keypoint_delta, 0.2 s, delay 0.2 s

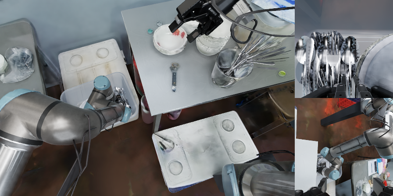R 91 422 371, -67 71 -23, -67 -71 -23, 88. L -219 1118 426, 0 100 1, -92 0 -40, 15. Camera 756, 0 92 39, 100 0 0

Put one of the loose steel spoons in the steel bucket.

R500500500466464489534535512 L499495499515500506486500494
